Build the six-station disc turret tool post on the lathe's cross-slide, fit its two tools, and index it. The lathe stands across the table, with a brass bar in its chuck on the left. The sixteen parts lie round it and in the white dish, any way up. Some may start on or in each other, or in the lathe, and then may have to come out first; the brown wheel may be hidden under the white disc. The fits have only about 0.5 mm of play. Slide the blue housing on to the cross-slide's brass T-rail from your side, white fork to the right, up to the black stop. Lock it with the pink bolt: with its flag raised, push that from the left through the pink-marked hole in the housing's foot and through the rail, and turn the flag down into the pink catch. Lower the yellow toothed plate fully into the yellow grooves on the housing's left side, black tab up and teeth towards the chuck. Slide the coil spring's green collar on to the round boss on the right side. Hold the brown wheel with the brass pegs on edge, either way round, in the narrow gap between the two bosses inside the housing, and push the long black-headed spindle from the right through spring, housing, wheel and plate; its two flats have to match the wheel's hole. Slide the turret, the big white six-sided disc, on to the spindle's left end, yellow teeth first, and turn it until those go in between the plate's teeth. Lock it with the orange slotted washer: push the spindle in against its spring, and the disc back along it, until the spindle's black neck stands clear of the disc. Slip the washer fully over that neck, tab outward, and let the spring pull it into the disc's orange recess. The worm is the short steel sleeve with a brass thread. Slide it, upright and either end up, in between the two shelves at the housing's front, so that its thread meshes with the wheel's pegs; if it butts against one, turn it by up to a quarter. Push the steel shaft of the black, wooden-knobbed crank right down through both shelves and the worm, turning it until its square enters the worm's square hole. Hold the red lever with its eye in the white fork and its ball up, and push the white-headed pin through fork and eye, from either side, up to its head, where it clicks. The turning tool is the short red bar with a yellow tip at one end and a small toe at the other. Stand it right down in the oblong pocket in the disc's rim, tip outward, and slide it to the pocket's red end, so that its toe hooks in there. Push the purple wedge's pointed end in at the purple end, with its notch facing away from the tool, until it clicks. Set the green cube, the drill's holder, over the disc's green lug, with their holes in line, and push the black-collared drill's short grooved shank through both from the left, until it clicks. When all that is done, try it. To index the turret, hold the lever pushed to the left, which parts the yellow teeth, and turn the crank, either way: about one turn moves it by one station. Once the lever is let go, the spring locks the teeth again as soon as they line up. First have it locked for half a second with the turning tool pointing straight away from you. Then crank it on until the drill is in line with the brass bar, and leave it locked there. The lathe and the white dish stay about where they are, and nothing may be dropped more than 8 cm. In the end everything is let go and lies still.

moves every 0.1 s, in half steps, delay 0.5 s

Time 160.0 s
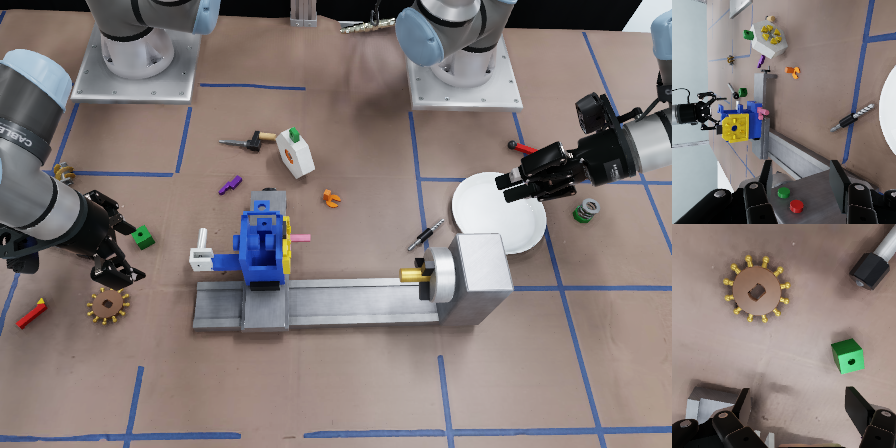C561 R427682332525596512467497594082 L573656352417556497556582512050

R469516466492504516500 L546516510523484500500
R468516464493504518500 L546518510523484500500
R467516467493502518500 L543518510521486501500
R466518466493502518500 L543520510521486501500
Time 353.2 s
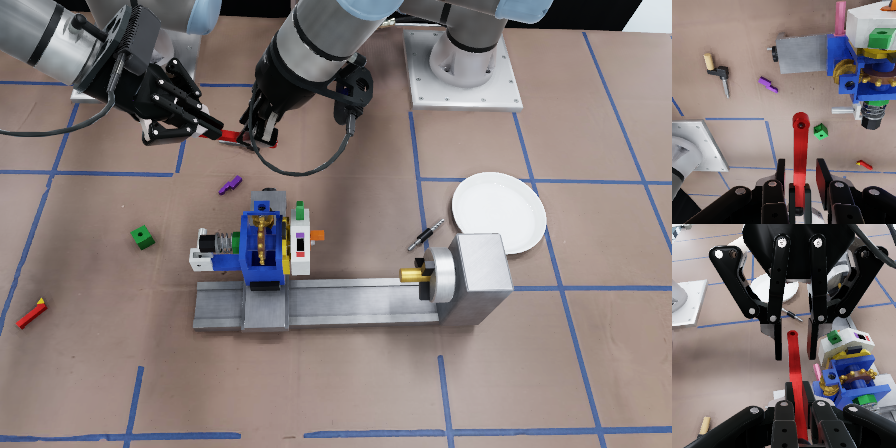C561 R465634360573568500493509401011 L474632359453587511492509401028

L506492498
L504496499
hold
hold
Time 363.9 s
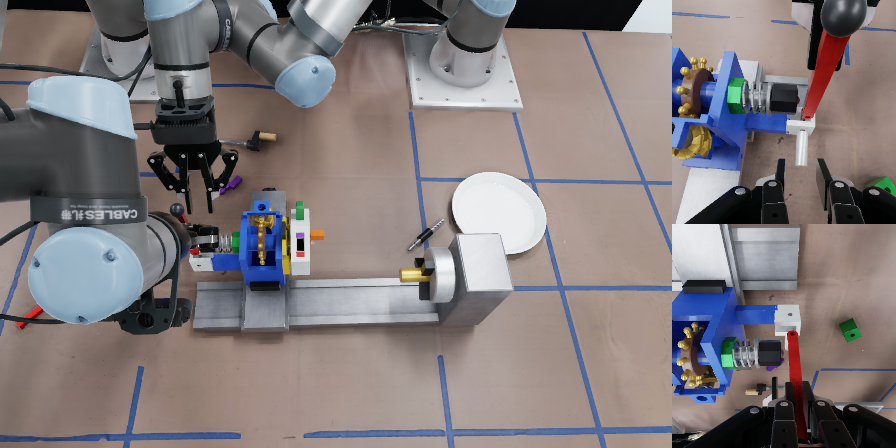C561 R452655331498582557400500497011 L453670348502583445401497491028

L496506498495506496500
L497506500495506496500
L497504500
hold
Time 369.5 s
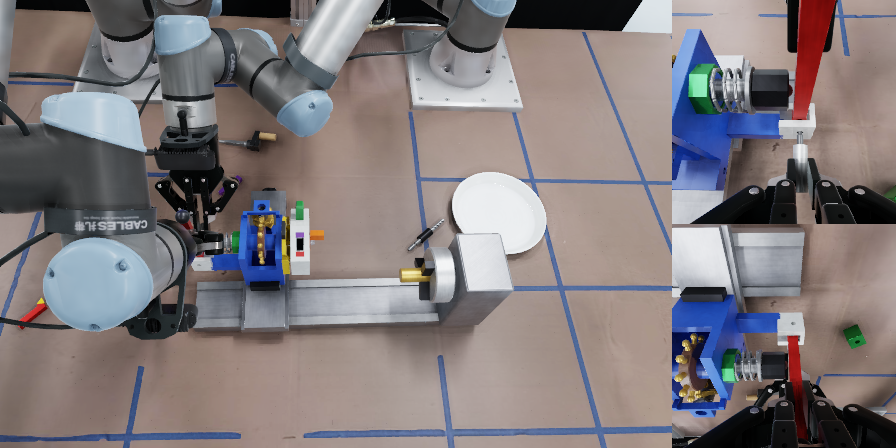C561 R453659331498582557400500497011 L452681344501581442400499497012

L499498508
L499498508
L499496508
L497496510
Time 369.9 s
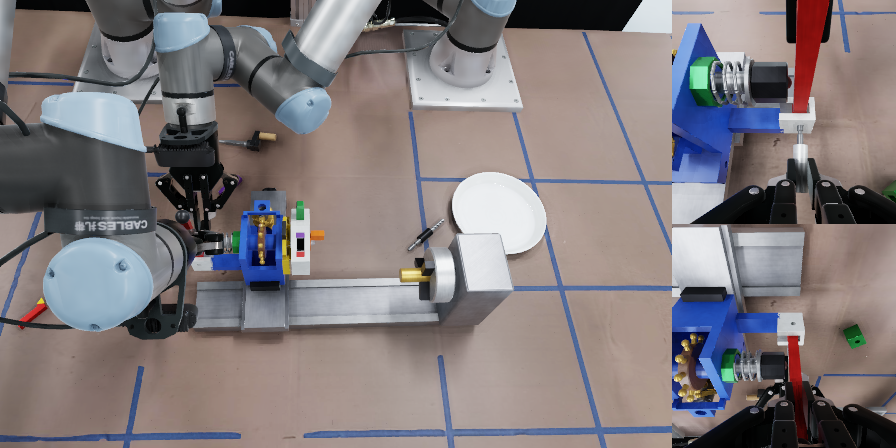C561 R453659331498582557400500497011 L452681346502582442400500496012

L497496510
L497496510
L497496510
L499496508
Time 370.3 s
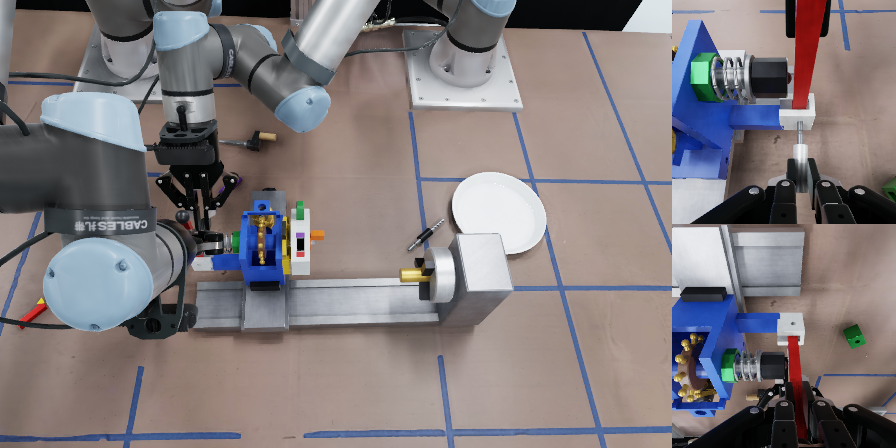C561 R453659331498582557400500497011 L452681347502582442400500496012

L499496506
L498496504
L497494502
L498494501
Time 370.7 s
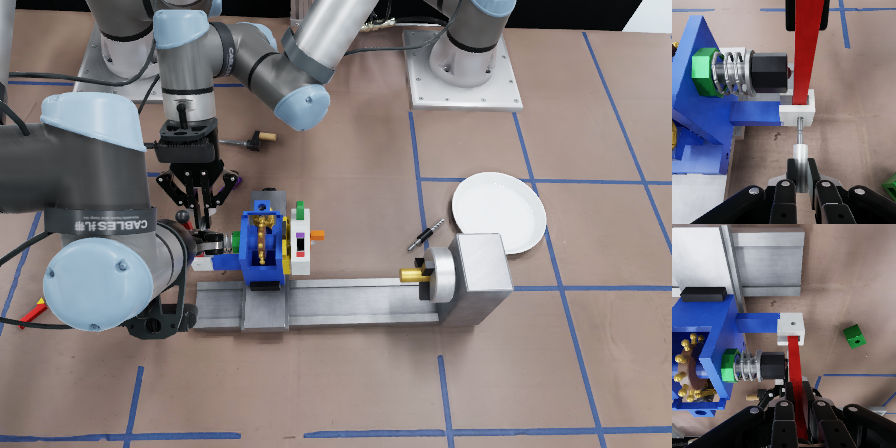C561 R453659331498582557400500497011 L452681348502582442400500496012

L497494500
L497496500
hold
hold
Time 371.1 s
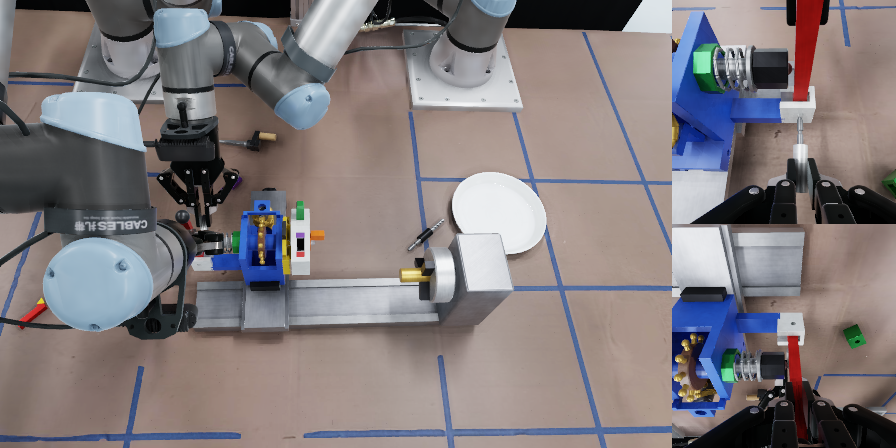C561 R453659331498582557400500497011 L452681348502582442400500496012

hold
R500502500
R500504500
R500506500
R500508500
R500510500
R498510501
R498510501
R498510501
R498510501
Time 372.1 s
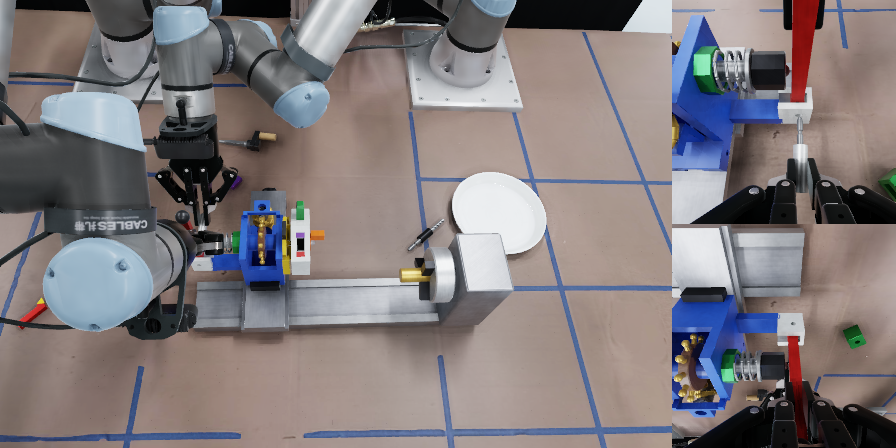C561 R453659331498582557400500497011 L451680348502581442400500497012

R498510501
R498510501
R497510500
R497510500
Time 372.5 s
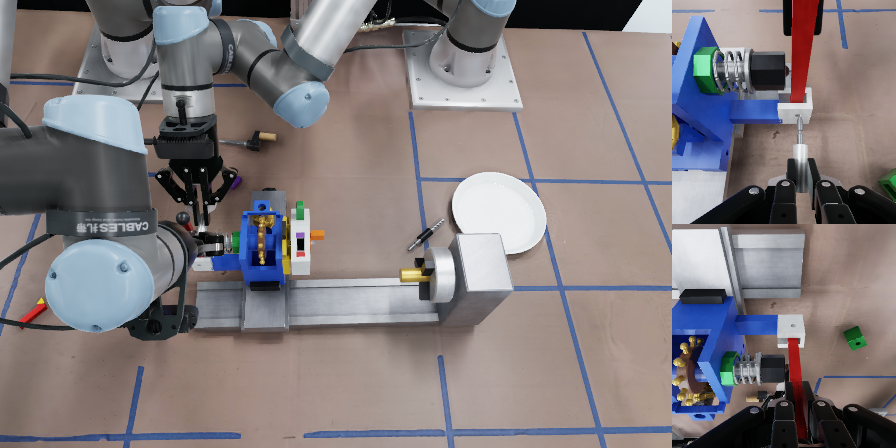C561 R453660331498582557400500497011 L451680348502581442400500497012

R497508500
R497506500
R498506501
R498504501
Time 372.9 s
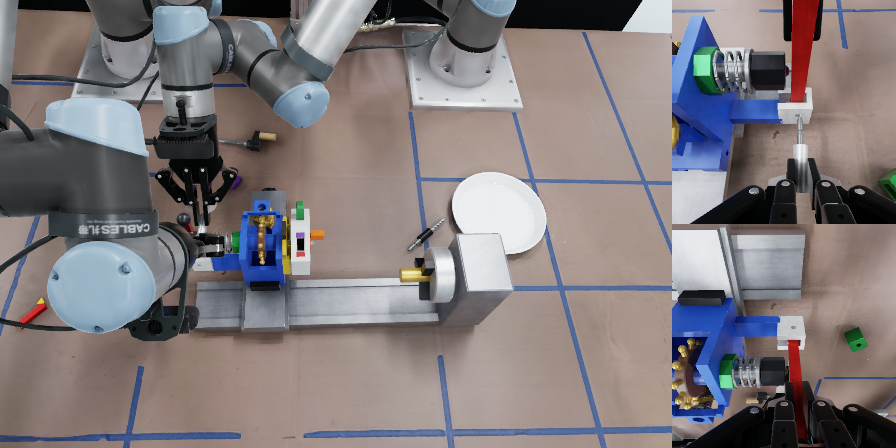C561 R453661331498582557400500497011 L451680348502581442400500497012

hold
hold
hold
hold
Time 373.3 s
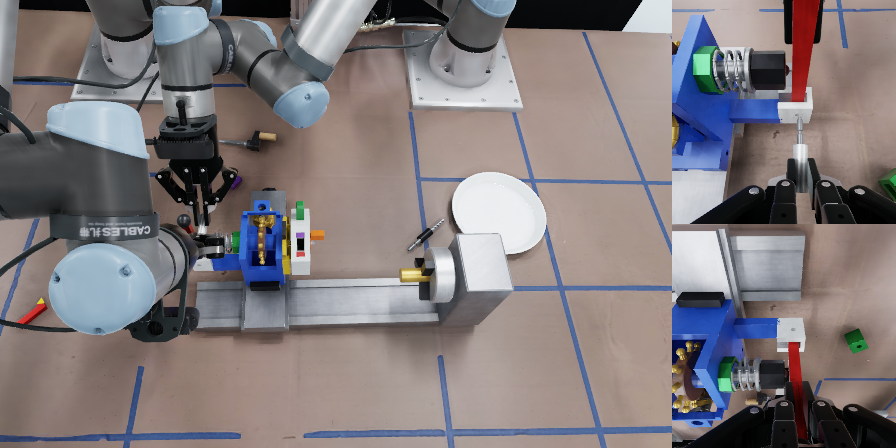C561 R453661331498582557400500497011 L451681348502581442400500497012

hold
L502500499502498499490
L502498499503498500490
L502498496
L501496492
L500496493
L498496491
L498496491
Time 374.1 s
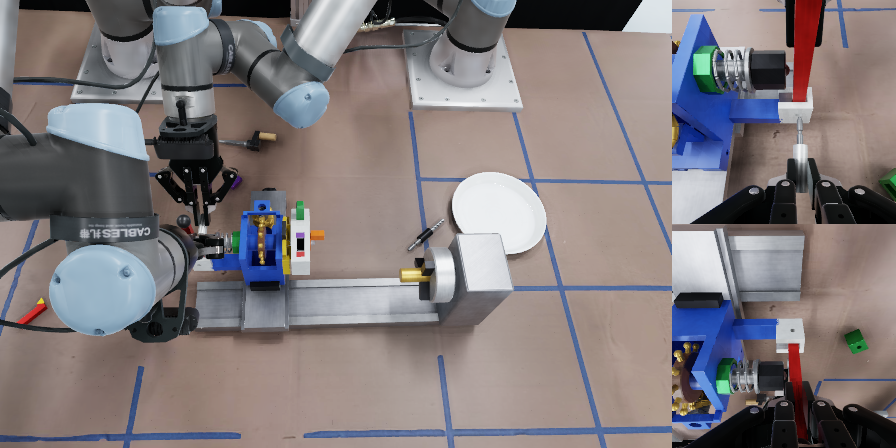C561 R453662331498582557400500497011 L452681349502582442400500496012

L498496491
L500498490
L500500490
L500500490
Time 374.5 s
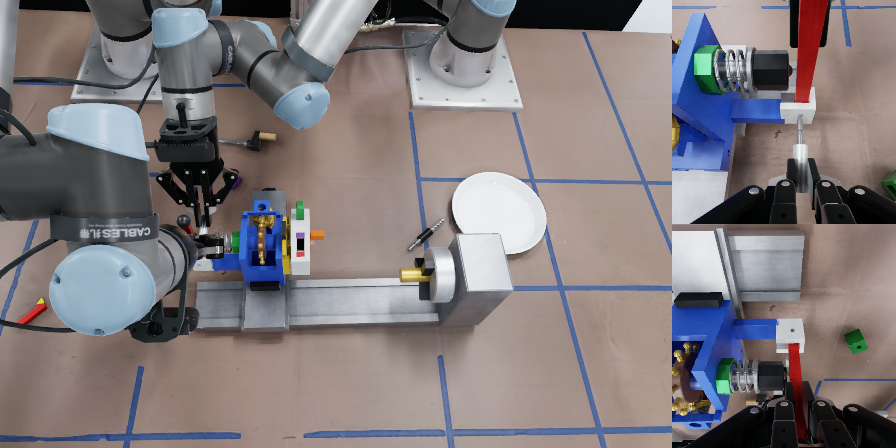C561 R453662331498582557400500497011 L452681348503582443400500496012

L498500491
L500498490
L501498492
L501498492
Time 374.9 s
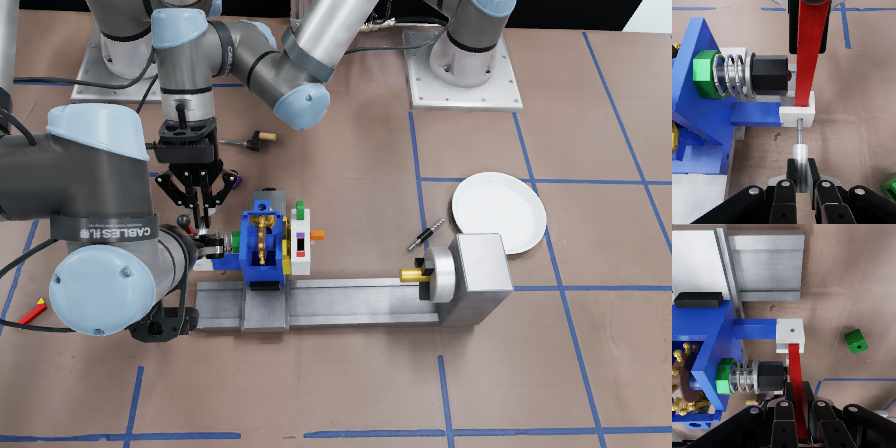C561 R453662331498582557400500497011 L452681347502582443400500496012

L500500493
L500500493
L500500490
L500498490
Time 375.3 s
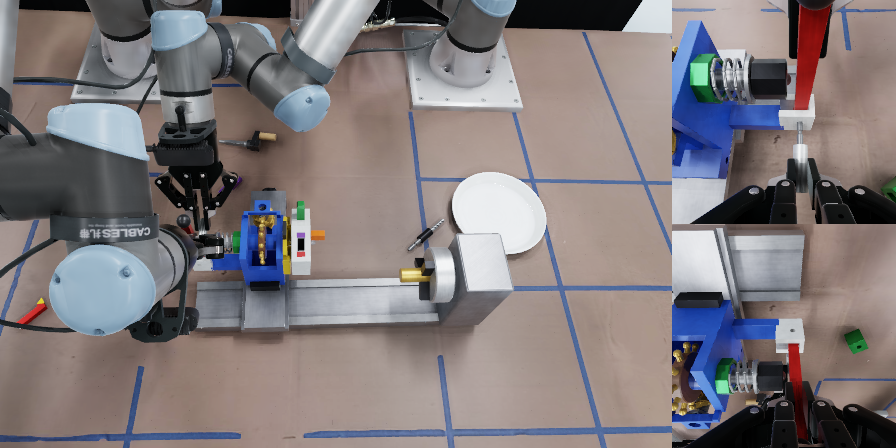C561 R453662331498582557400500497011 L452681346502582443400500496012

L500498490
L500498493
L501498494
L499498496
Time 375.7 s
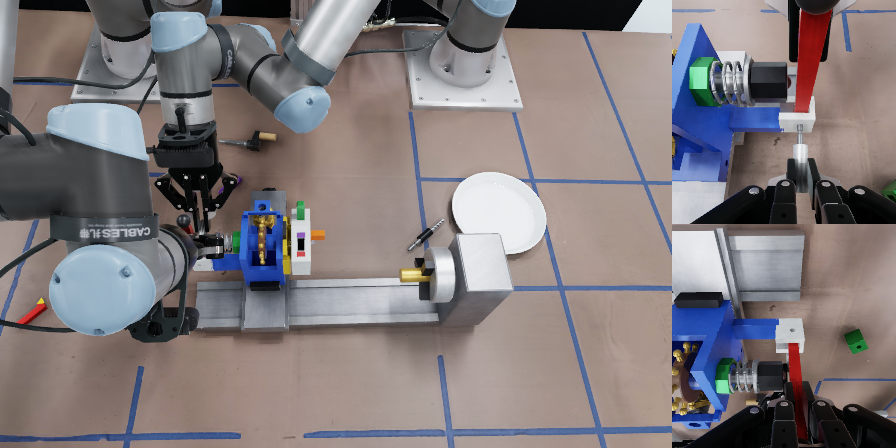C561 R453662331498582557400500497011 L452681345502582443400500496012

hold
hold
hold
hold
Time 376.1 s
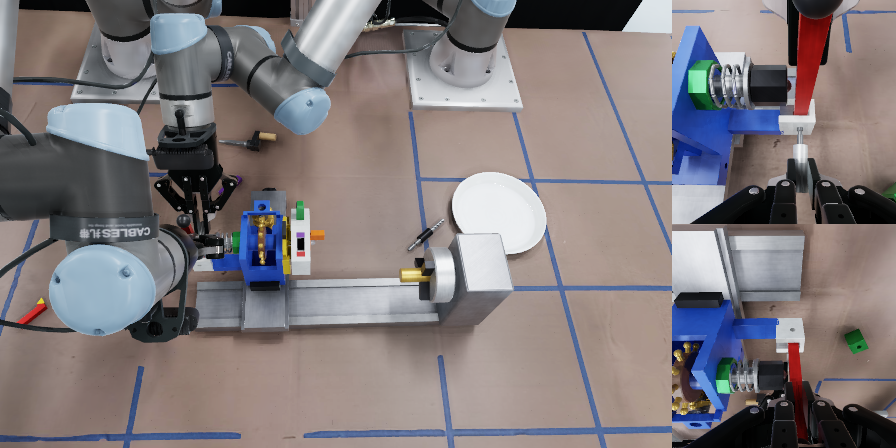C561 R453662331498582557400500497011 L452681345502582443400500496012

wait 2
L500498497
L501498494
L501500492
L501500492
L501500492
L501502492
L501502492
L501502492503500500490
L500502493
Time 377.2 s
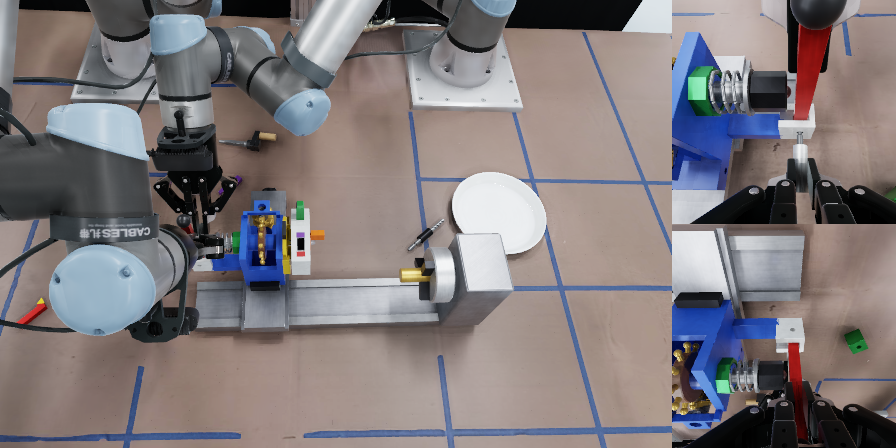C561 R453662331498582557400500497011 L452680343502582443400500496012

L500502493
L500502493
L501502494
L501502494
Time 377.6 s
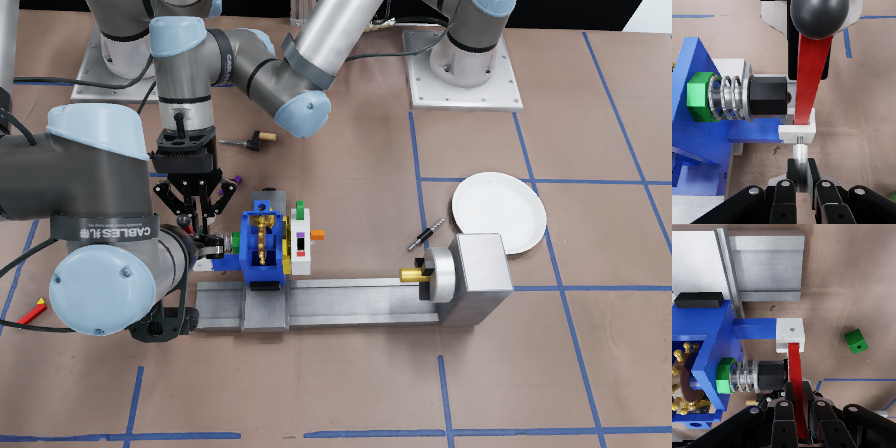C561 R453662331498582557400500497011 L452680342502582443400500496012

L501502494
L501502494
L501502492
L501502494
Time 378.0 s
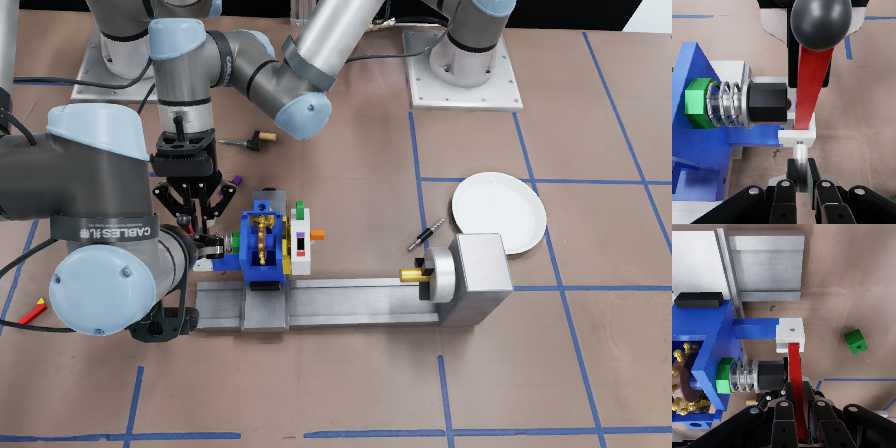C561 R453662331498582557400500497011 L452680341502582443400500496012

L501502494
hold
hold
hold
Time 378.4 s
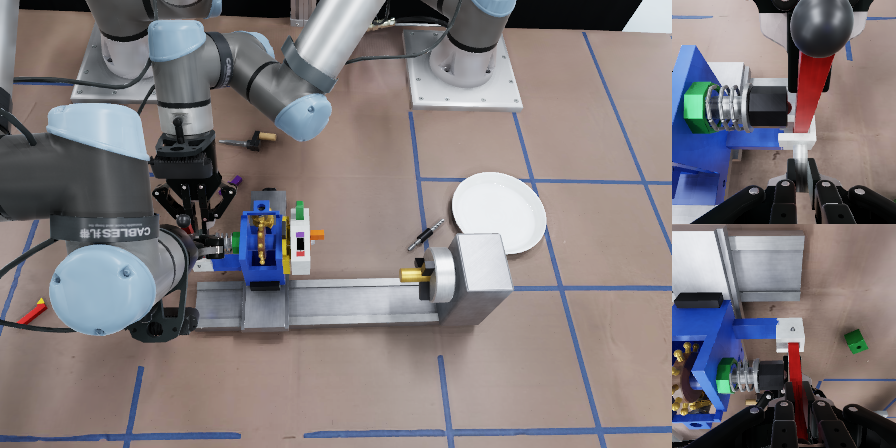C561 R453662331498582557400500497011 L452680340502583444400500496012

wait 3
R500500500500502500520 L502500499502498499514
R500500500500502500520 L502500499502498499512
R500500500500502500520 L502500499500498500512
R500500500500502500520 L502500499500500500512
R500500500500500500519 L500502500500500500506
L501504502
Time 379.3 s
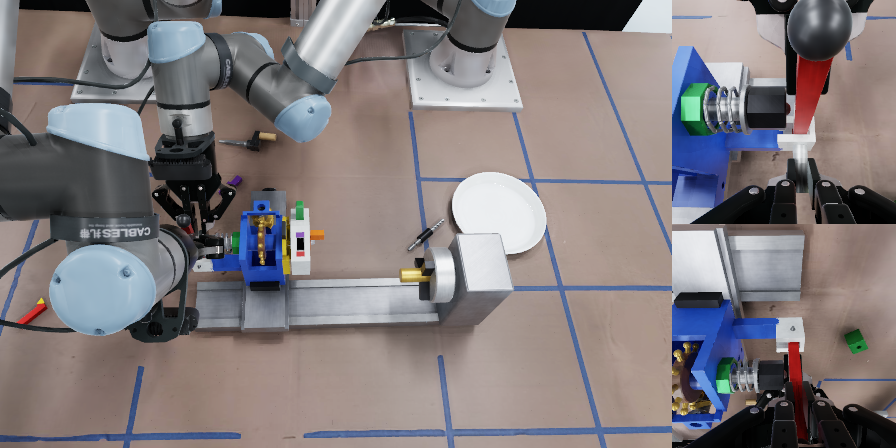C561 R453662331498582557400500497011 L452680340502583444400500496012

L501504502
L501504502
L501504502
hold
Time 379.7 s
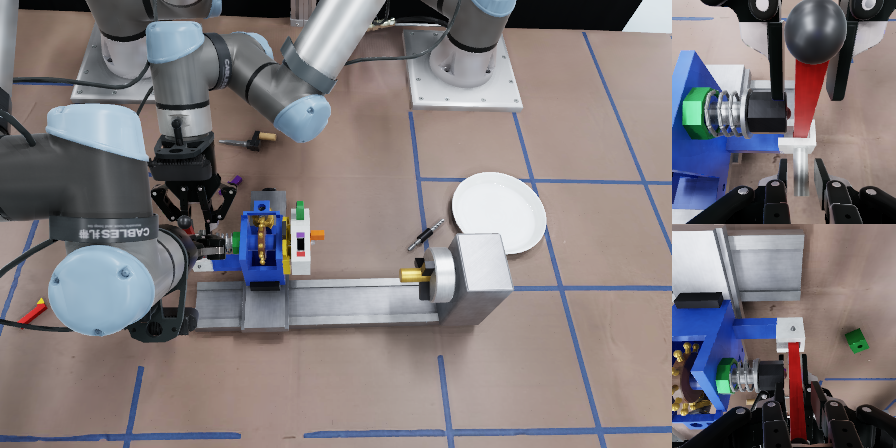C561 R453662331498582558400500498031 L452680339503583444400500495024

hold
hold
hold
hold
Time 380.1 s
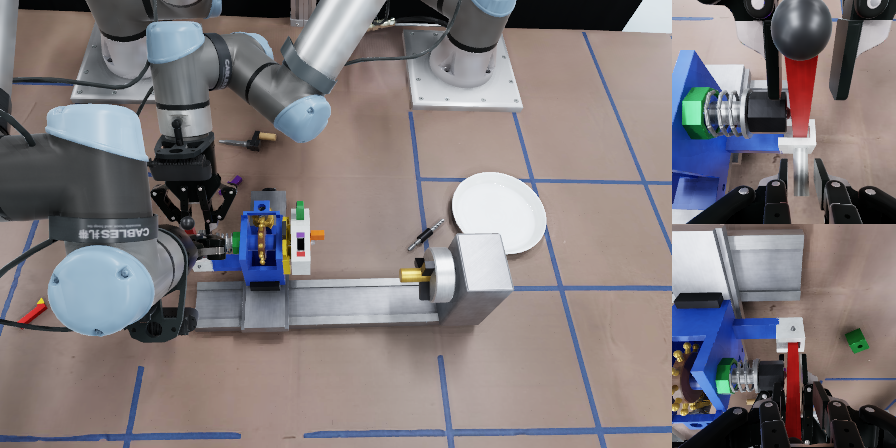C561 R453662331498582558400500498031 L452680340503583444400500495024

hold
R501494489 L499490506
R500488477 L500480513
R501484469 L497470520
R500486464 L498462524
R496486462500498500500 L499460528500502500538
R492488460502494499500 L500460530500504500538
R488488459500490497500 L501460534500506500538
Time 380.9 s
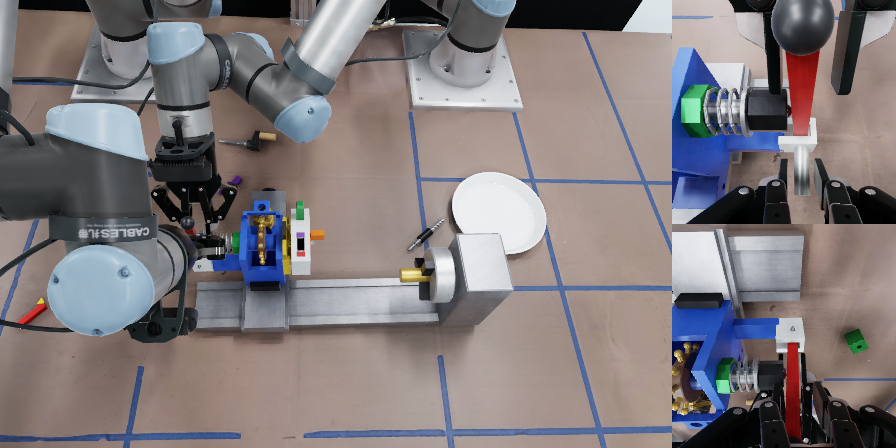C561 R453661330498582557400500497031 L452681340503583444400500495024

R488490461500490497500 L502462532498508501538
R481498472499482496500 L502474536498516501525
R474506480499476496500 L508484540497522502510
R469512489498470494500 L510492543497528502500
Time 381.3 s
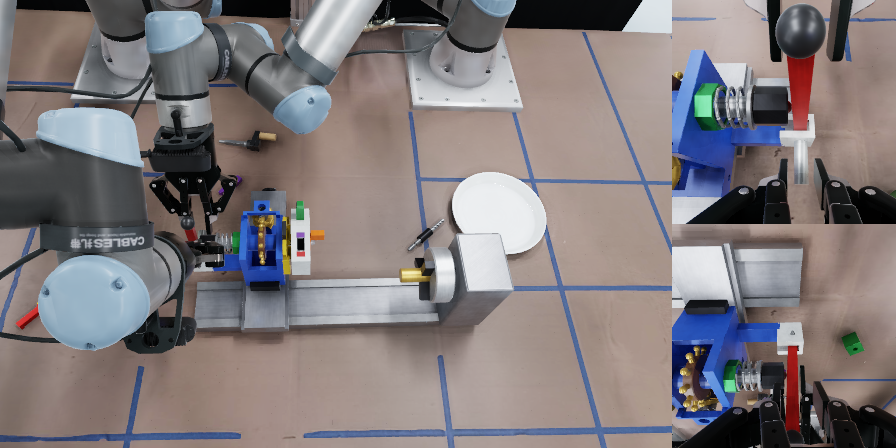C561 R453659326498582557400500497031 L452677343503583444400500496024

R470514493499472496500 L509496538497528502500
R466516496498468494500 L512500539497530502500
R466518498498468494500 L514502537497532502500
R462516499498464494500 L516504541494536502500
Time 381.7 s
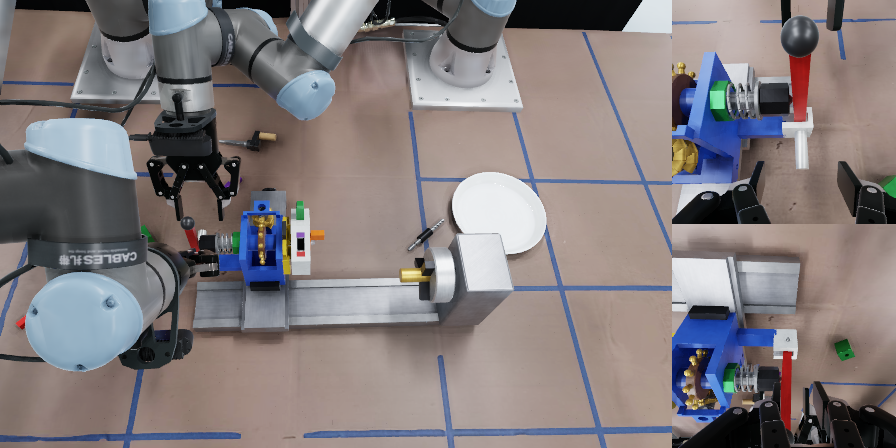C561 R451658322496582556400501491031 L453673347500583444400500500062

R467514500498470494500 L514504535494532502500
R467514500498468494500 L514504537494532502500
R464514500498468494500 L514506537497532502500
R464516500498464494500 L515506539497534502500
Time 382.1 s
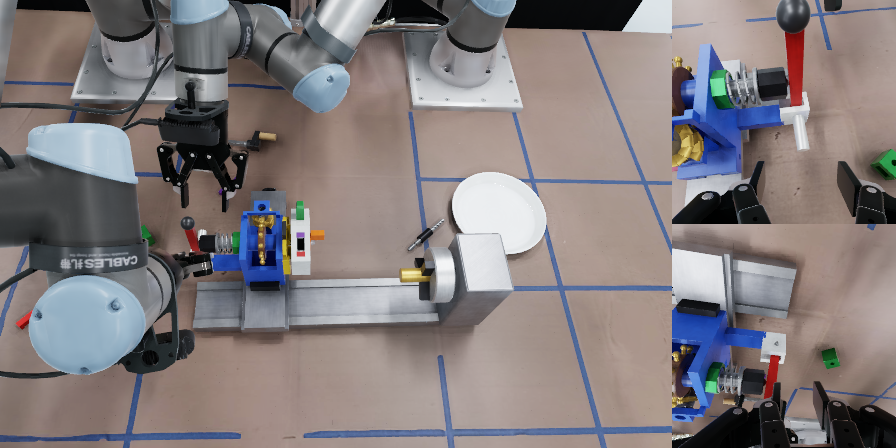C561 R447659321490583555403503478031 L454674352493582444401499512062

R467514500498468494500 L512506536497530502500
R466514498498468494500 L512506536497532502500
R464514500498468494500 L514506537494534502500
R462516499498466494500 L515506539494536502500
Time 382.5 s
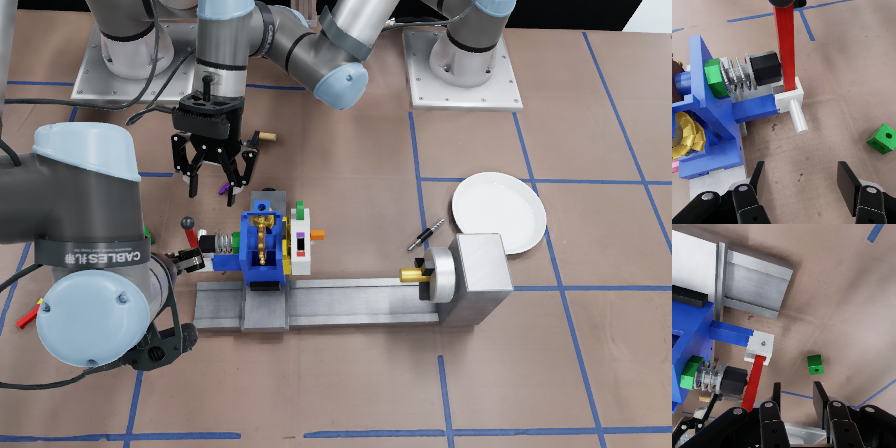C561 R443661321485584552407506465031 L456675356484581444403499526062

R467514500498470494500 L514504535494532502500
R467514500498468494500 L514506537497532502500
R467516500498466494500 L514506537497532502500
R464516500497464492500 L516506541497534502500
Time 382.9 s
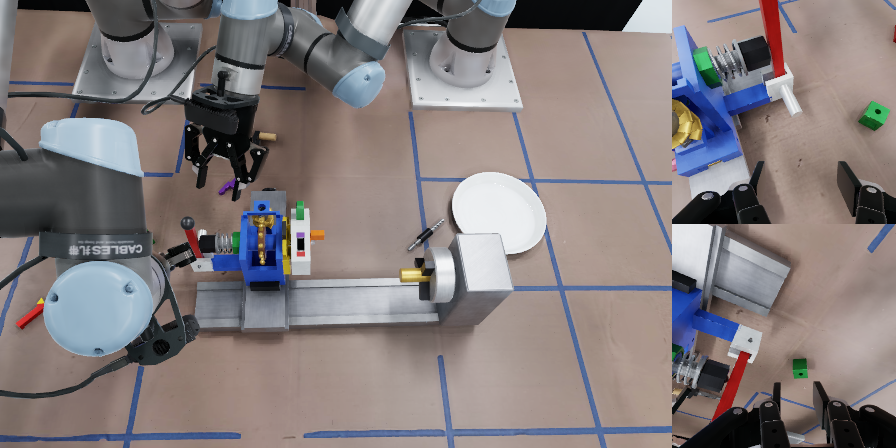C561 R440663320480585549413507452031 L457676361476580446408499539062

R467514500498468494500 L514506535497530502500
R467514500498468494500 L514506537494532502500
R464516500498468494500 L514506537494534502500
R464516500498466494500 L516506541494536502500
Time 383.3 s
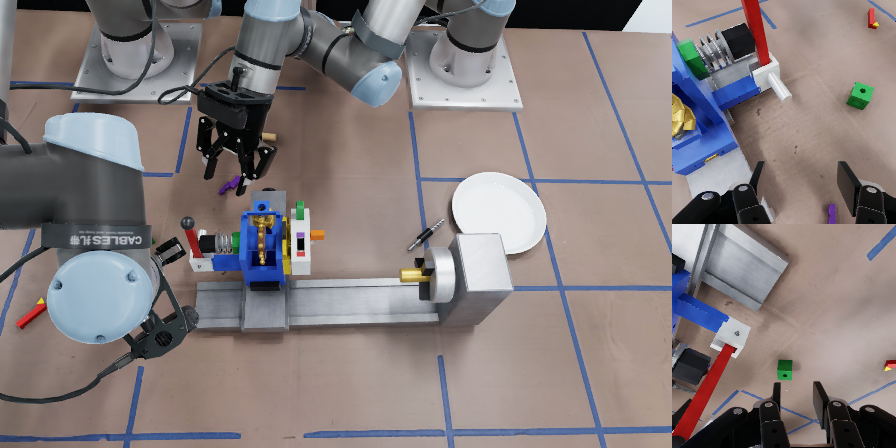C561 R436664320476586545420509440031 L459677365468579448414499551062

R467514500496470495500 L512506536496532501500
R467514500498468494500 L514506537497532502500
R464516500498468494500 L514506537497532502500
R464516500497464492500 L516508541495534504500
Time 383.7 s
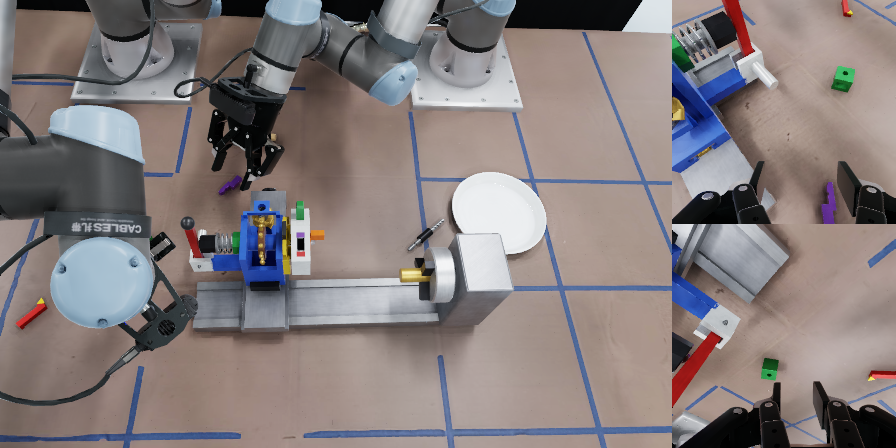C561 R432666320472587541430510429031 L461679370461578452422499563062

R467514500498470494500 L514506535495530504500
R467514500498468494500 L514506537495532504500
R466516498498468494500 L515506539494534502500
R464516500498464494500 L516506541494536502500
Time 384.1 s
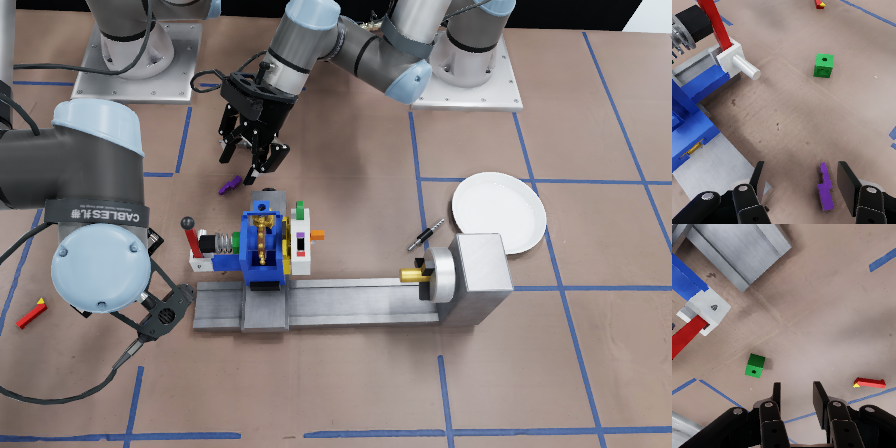C561 R428668320469588536440511420031 L463680374454578457432500573062

R467514500498468494500 L512506536496532501500
R467514500498468494500 L514506537496532501500
R466516501498468494500 L515506539497532502500
R464516500497466492500 L516508541497534502500
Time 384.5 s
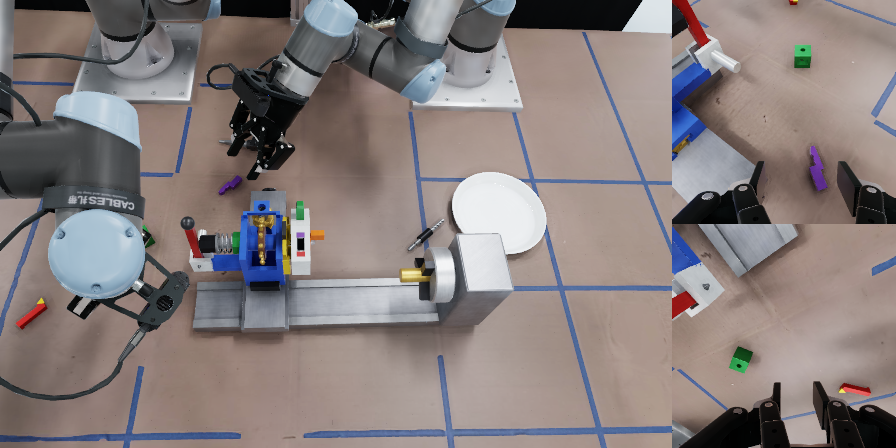C561 R424670320467589530452512413031 L465681379447576462442500581062

R467516500496470495500 L515506536497530502500
R467516500496468495500 L514508537497532502500
R467516500498466494500 L515508539496532501500
R464516500498464494500 L516510541494536502500
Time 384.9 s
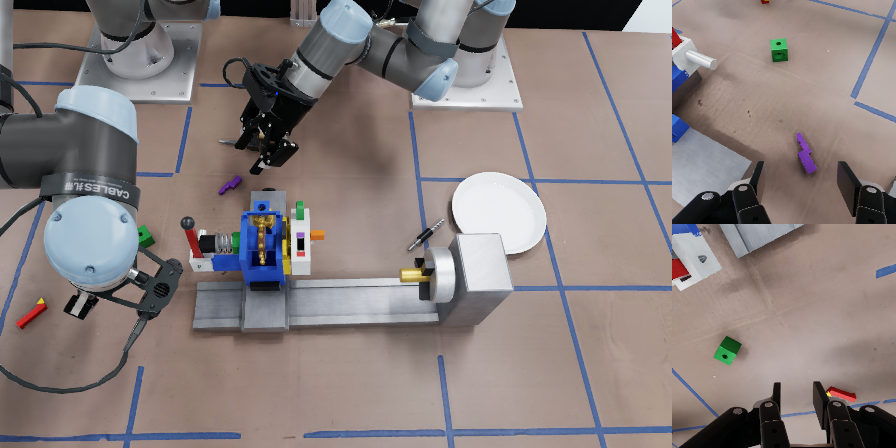C561 R420671320465591525465512407031 L466683383442576469454501589062

R467514500498468494500 L515508536496532501500
R467514500498468494500 L515508536495532504500
R467516500498468494500 L515508539497532502500
R464516500497466492500 L516508541497534502500
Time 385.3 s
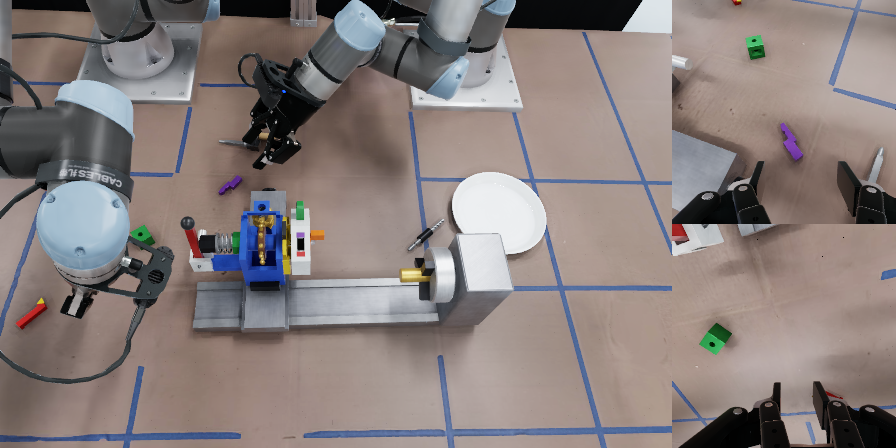C561 R416673319465592518479511403031 L468684388438575476466502594062

R470514500498470494500 L514508537497530502500
R467516500498468494500 L514508537497532502500
R467516500498466494500 L515508539497534502500
R466516501497464492500 L516508541494536502500
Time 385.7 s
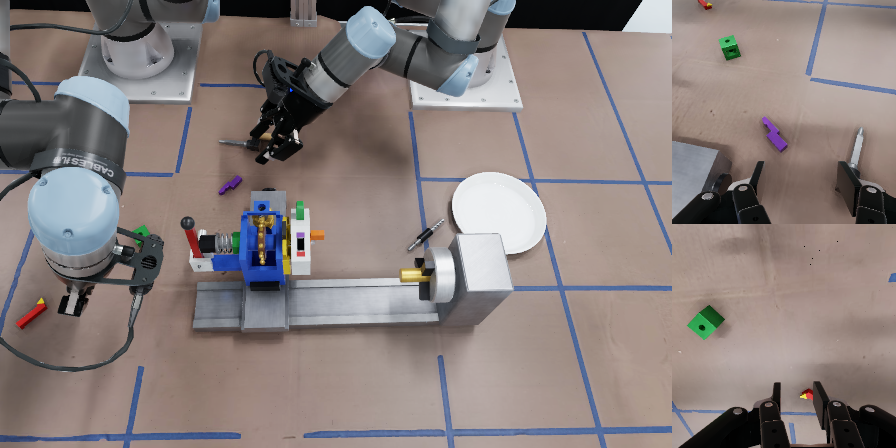C561 R412675319465593513493511401031 L470685393435574484480504598062

R470514500498470494500 L515508536496532501500
R468516502498468494500 L516508538494532502500
R467516500498468494500 L516508538497532502500
R466518501497466492500 L517510542497534502500
